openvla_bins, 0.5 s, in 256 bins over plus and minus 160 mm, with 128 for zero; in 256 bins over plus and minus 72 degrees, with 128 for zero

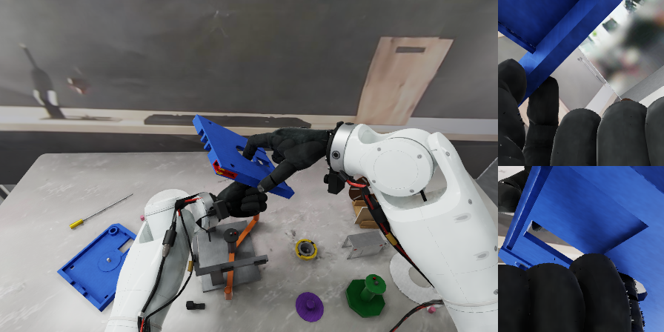R 26 18 518, -75 64 16, 36 59 -72, 66, tips -22 -108 192, -6 -193 203, 2 -129 114, 45 -151 89, 21 -128 75. L 47 5 606, 57 -75 -34, 74 28 61, 10, tips -16 152 199, -17 160 188, -16 130 115, -2 131 104, 11 127 97. Camera 711, 1 -72 -70

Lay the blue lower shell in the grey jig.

145 103 116 128 128 128 178 128 128 128 128 128 128 128 128 128 128 128 128 128 128 128 128 128 128 128 128 128 0 128 128 128 128 128 128 128 128 128 128 128 128 128 128 128
